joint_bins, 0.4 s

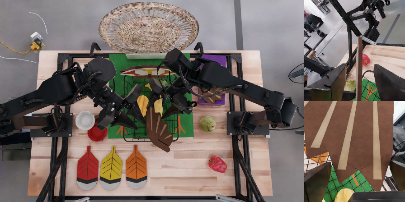R joints -26 100 95 -47 -60 -82, 44 -24 309, -65 65 -40, 43 75 50, 67. L joints 20 91 99 -42 55 65, 1 34 396, -61 -72 -33, -49 67 -56, 30. Camera -2 -3 920, 13 -1 -99, 0 -100 1

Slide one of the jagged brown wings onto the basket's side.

128 128 128 129 128 129 82 110 137 126 153 112 114 98
